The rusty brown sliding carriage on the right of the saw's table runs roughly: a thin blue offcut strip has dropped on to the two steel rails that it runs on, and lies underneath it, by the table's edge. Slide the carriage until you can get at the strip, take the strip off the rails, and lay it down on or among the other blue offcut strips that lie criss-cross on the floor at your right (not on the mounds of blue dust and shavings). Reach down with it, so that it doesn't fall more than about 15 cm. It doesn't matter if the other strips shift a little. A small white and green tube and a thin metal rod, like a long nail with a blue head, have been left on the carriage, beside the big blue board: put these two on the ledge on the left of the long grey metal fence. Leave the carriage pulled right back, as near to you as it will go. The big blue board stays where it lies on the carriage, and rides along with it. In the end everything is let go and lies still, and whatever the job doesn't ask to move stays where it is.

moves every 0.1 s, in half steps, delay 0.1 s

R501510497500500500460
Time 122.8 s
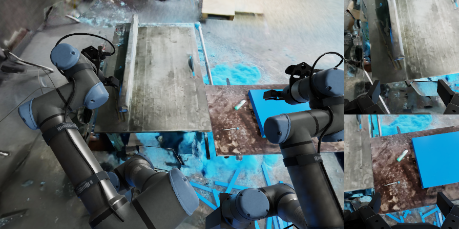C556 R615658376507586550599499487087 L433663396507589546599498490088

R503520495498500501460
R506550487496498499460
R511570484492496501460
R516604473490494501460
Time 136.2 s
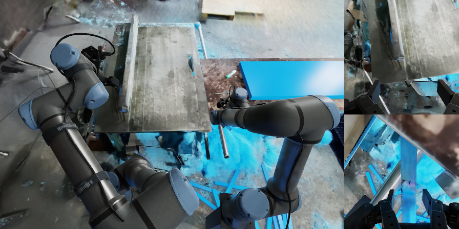C556 R597774415500600500578500562048 L433663396507589546599498490087

R500502500500500500467
R500502500500500500477
R500500500500500500477
R500500500500500500478
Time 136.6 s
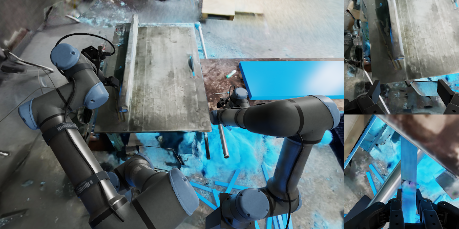C556 R596774415500600500578500562023 L433663396507589546599498490087

hold
hold
hold
hold
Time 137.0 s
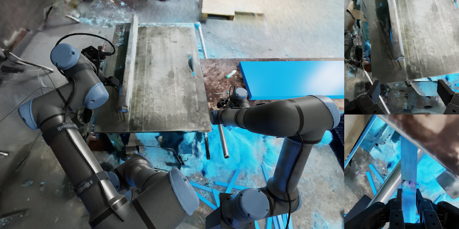C556 R597774415500600500578500562023 L433663396507589546599498490087

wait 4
R502496499
R503494497
R509492489
R515492480
R522494472
R525496468
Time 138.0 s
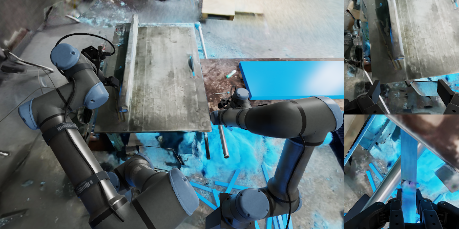C556 R598773413500600500578500562023 L433663396507589546599498490087

R532496462
R534496457
R540494451
R541496446
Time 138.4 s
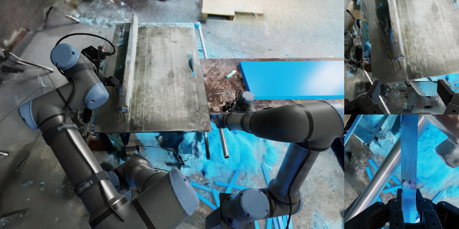C556 R604772406500600500578500562023 L433663396507589546599498490087

R545496445
R543496446
R543494446
R543494446
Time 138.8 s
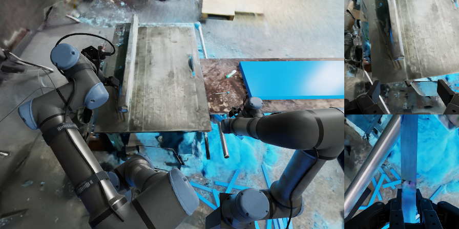C556 R611772397500600500578500562023 L433663396507589546599498490087

R543496446
R543496446
R549494437
R555494431
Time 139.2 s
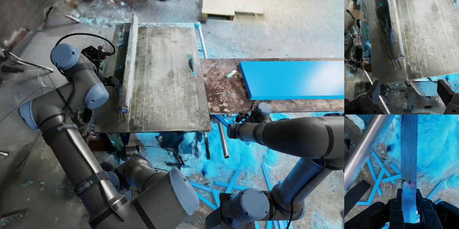C556 R620771386500600500578500562023 L433663396507589546599498490087

R568492414
R576492405
R583490394
R585490394
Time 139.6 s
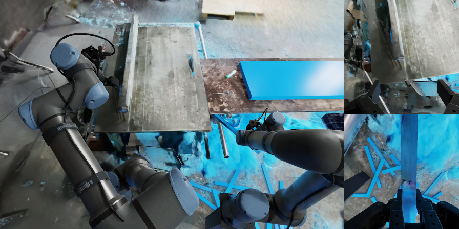C556 R632769371500600500578500562023 L433663396507589546599498490087

R586490391
R586492391
R582502391
R582512391500502500490
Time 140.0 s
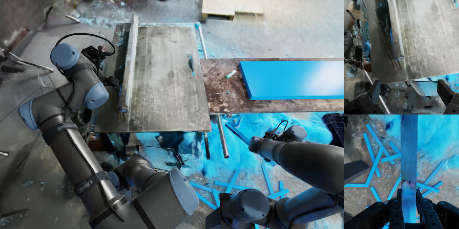C556 R646768353500600500578500562023 L433663396507589546599498490087

R574540393500506500490
R568562395500510500490
R554596404501514502490
R545616413503516501490
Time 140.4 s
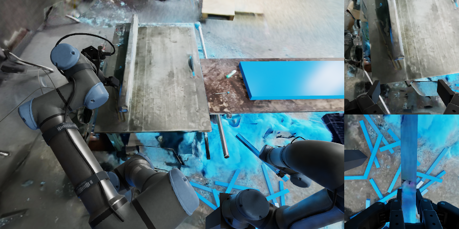C556 R660774334500600500580500560023 L433663396507589546599498490087

R535632421503516501490
R533634422501516502490
R533634423501516502490
R534634425501518502490
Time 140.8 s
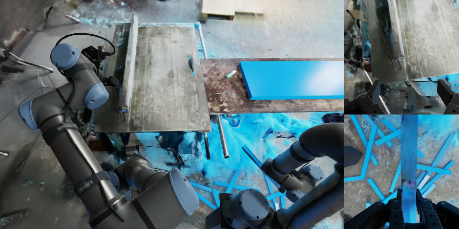C556 R669799317500600502587499550023 L433663396507589546599498490087

R532634426503518501490
R532634426501518502490
R532634424503516501490
R532632426500516500490
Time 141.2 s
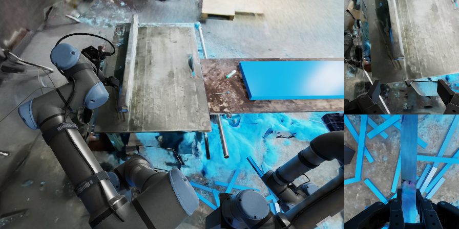C556 R675821306499600503591499541023 L433663396507589546599498490087

R532632424503516501490
R532632426501516502490
R533634423503518501490
R533634428501518502490
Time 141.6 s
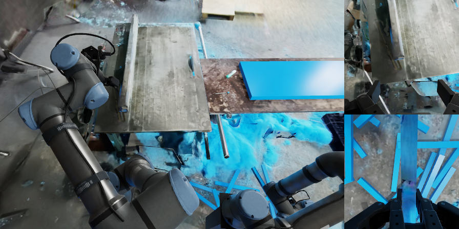C556 R682848290499600504595499530023 L433663396507589546599498490087

R532634426503518501490
R530634427503516501490
R529630429503516501490
R527626434501514502490
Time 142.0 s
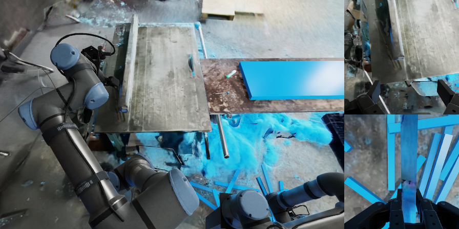C556 R689873277500600506598499519023 L433663396507589546599498490087

R519612449501512502490
R514604460500508500490
R508590474500506500490
R506584479
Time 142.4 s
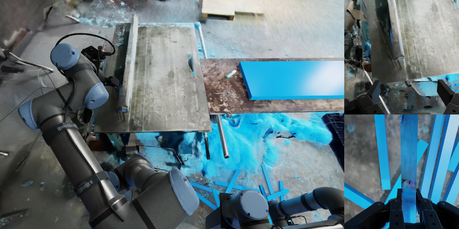C556 R693894268500600507599499512023 L433663396507589546599498490087

R502578487501504502490
R501580489
R498572494
R498568494
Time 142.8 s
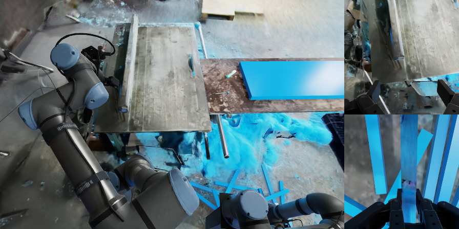C556 R694908266500600507599500510023 L433663396507589546599498490087

R497546497
R497532499
R496514499500500500520
R498508501500500500520
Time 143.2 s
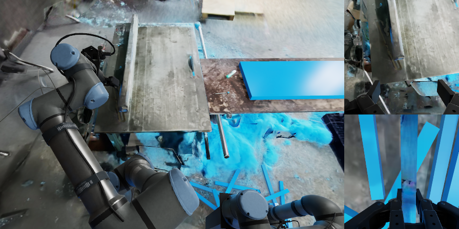C556 R694916265500600507599500510023 L433663396507589546599498490087

R498502501500500500520
R498500501500500500513
hold
hold
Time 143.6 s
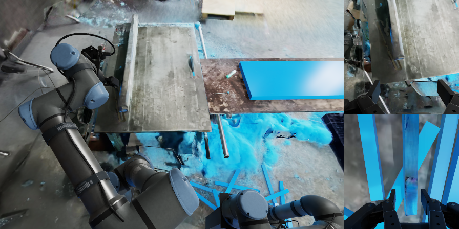C556 R694917265500600507599499510043 L433663396507589546599498490087

hold
hold
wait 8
R500490500
R500478500
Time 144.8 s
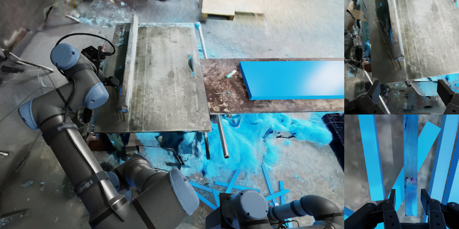C556 R694917265500600507599500510043 L433663396507589546599498490087

R503448501
R507424502
R506390513503504503500
R507372521508508504500
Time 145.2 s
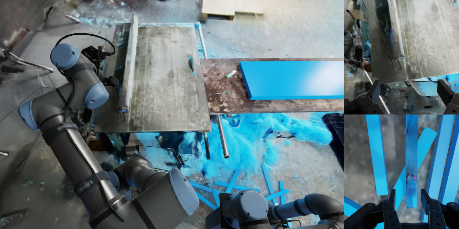C556 R693909265499600507599500510043 L433663396507589546599498490087

R508360548516518509500
R507362565521524512500
R508372594530532520500
R506382608535536522500
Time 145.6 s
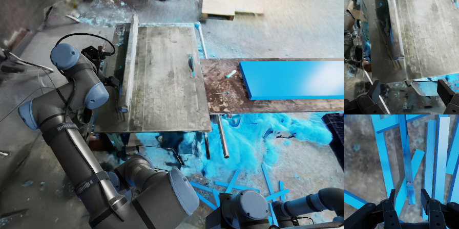C556 R693883275493598518600507498043 L433663396507589546599498490087

R508390620540540525500
R506390620538542525500
R507390622538542525500
R506390620538542525500
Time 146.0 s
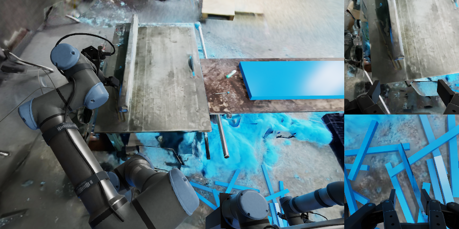C556 R694865293486590540595523480043 L433663396507589546599498490087

R506390620539540523500
R508390620540542525500
R506390620540542525500
R508390620538542525500
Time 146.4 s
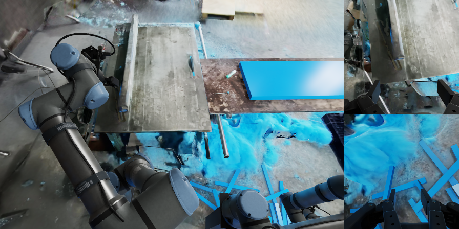C556 R694842319488573568580548463043 L433663396507589546599498490087

R504390621538540525500
R504392619538540525500
R503392617540540525500
R504392619540542525500
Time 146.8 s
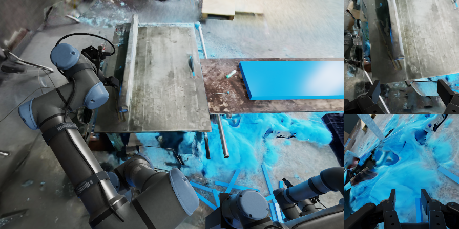C556 R695824338497555584562567459043 L433663396507589546599498490087

R504392619540542527500
R504392619539542527500
R506390620540542527500
R506390618540542527500
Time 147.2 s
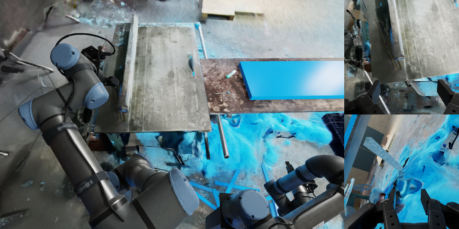C556 R696805360513533593539585464043 L433663396507589546599498490087

R508392618540542527500
R505390616538540525500
R509396621537538523500
R508402624534534520500
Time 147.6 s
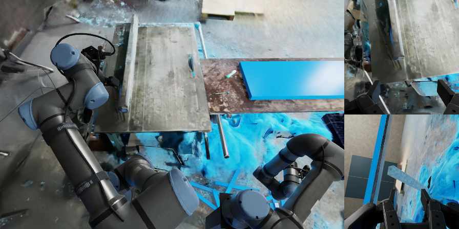C556 R697785382535514593516597480043 L433663396507589546599498490087

R511424623527526516500
R512440618518520511500
R515460615513514506500
R513468616510510505500
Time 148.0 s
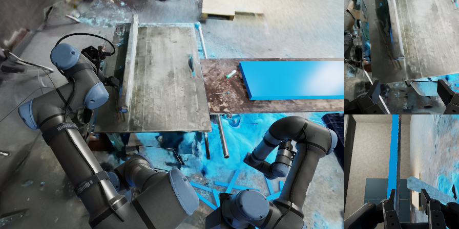C556 R699770407552502586501600496043 L433663396507589546599498490087

R514480605505504503500
R513484595
R511490566
R507492546
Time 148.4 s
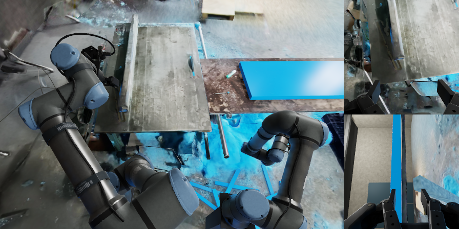C556 R701768423554501584499600499043 L433663396507589546599498490087

R504494518
R503496508
hold
R503496501
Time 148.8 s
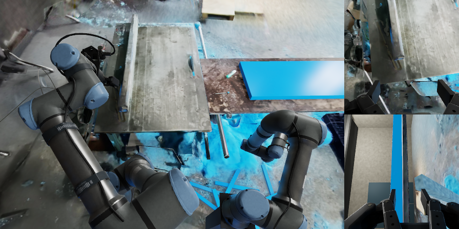C556 R702767429554501584500600499043 L433663396507589546599498490087

hold
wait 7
R502500512502502499486
R504500524502502499486
R506502549500500500486
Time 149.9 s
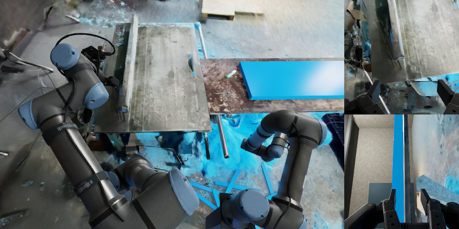C556 R703766429554500584500600500042 L433663396507589546599498490087

R509506565
R508506561
R506506544
R500506519501500502472
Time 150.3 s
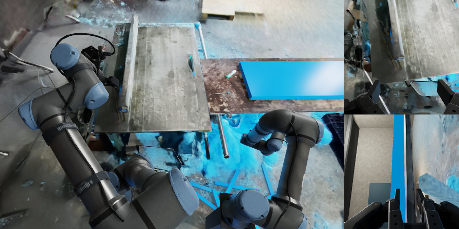C556 R704766440554500584500600500028 L433663396507589546599498490087

R499506509501500502472
R497506499498500501473
R497502499500500500487
R497502499500500500487
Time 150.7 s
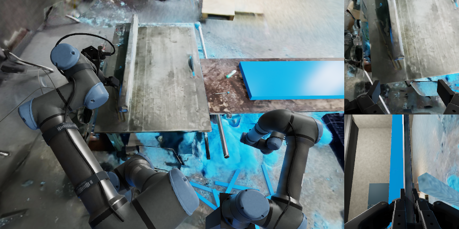C556 R705766442555500584500600500013 L433663396507589546599498490087

R497500499500500500487
hold
hold
hold
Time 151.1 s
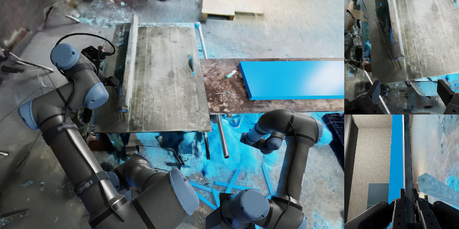C556 R705766442555501584500600499013 L433663396507589546599498490087

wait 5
R500500500
hold
hold
R499500498
R500500494
R501500491
R501500485
R501500485
R501500478
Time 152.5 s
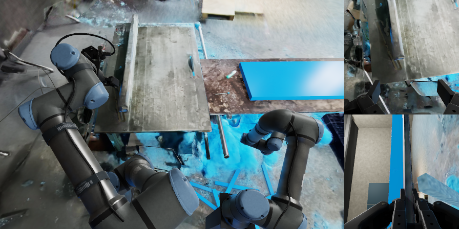C556 R705766441555501584500600500013 L433663396507589546599498490087

R501500477
R502500474
R502500474
R500500475
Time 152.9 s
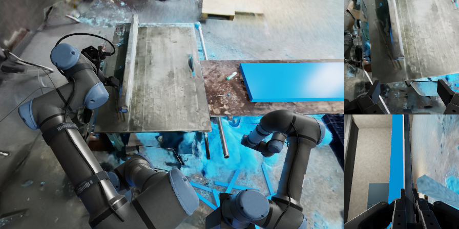C556 R705766437555500584500600500013 L433663396507589546599498490087

R502500474
R502500474
R500500475
R502500474
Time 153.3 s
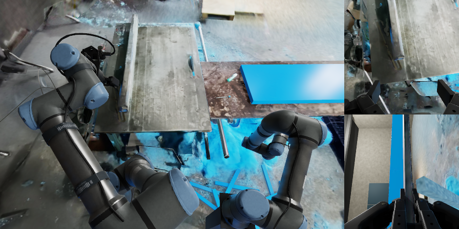C556 R705766432555501584500600500013 L433663396507589546599498490087

R501500472
R502500474
R502500474
R501500472
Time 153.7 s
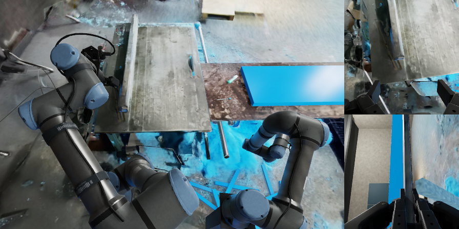C556 R705766429555501584500600500013 L433663396507589546599498490087

R502500474
R502500474
R502500474
R502500474
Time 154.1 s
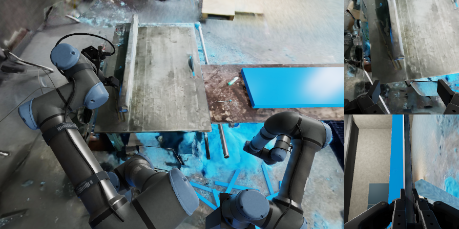C556 R705766423554500584500600500013 L433663396507589546599498490087

R501500472
R501500472
R502500474
R502500474
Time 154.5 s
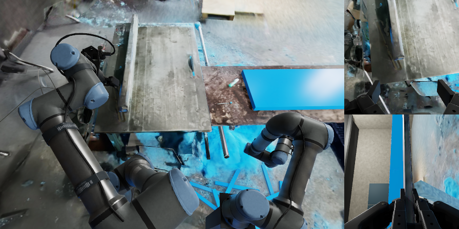C556 R705766419555501584500600500013 L433663396507589546599498490087

R502500474
R501500472
R501500472
R502500474
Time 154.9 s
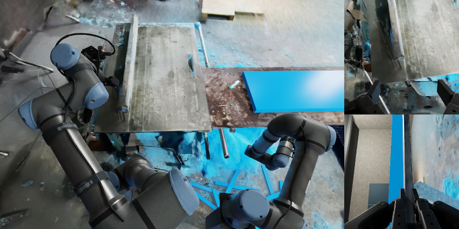C556 R705766414554501584500600500013 L433663396507589546599498490087

R502500474
R502500474
R501500472
R501500472
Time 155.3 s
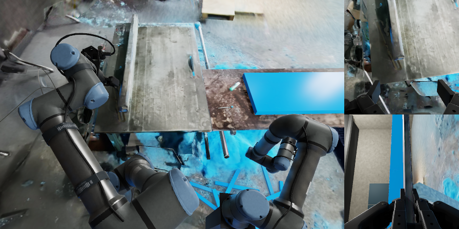C556 R706766410554501584500600500013 L433663396507589546599498490087

R501500472
R502500474
R502498474
R501498472
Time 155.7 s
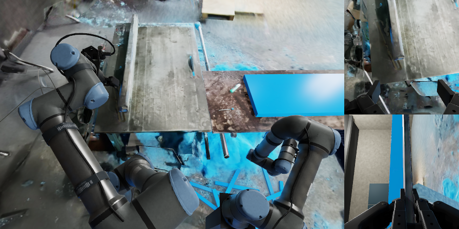C556 R706766406554501584500600499013 L433663396507589546599498490087

R501498472
R501500472
R502500474
R501498472
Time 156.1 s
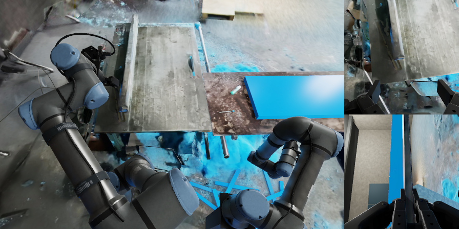C556 R706766401554501584500600499013 L433663396507589546599498490087

R501500472
R501500477
R501498478
R501498485
